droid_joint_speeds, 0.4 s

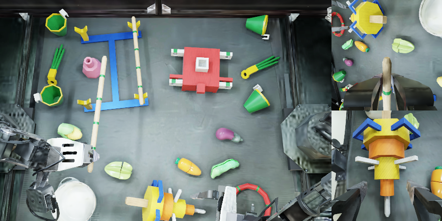R joints 46 8 38 -74 38 -64, -202 -94 75, 10 72 -69, 99 -15 -1, 61. L joints -20 -23 34 10 52 69, -76 147 206, -3 -48 -88, 5 88 -48, 9. Camera -151 -21 908, 26 0 -97, 0 -100 0

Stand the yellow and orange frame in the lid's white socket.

[-0.04, 0.05, -0.02, -0.05, -0.03, 0.03, 0.01, 0.00, 0.00, 0.00, 0.00, 0.00, 0.00, 1.00]
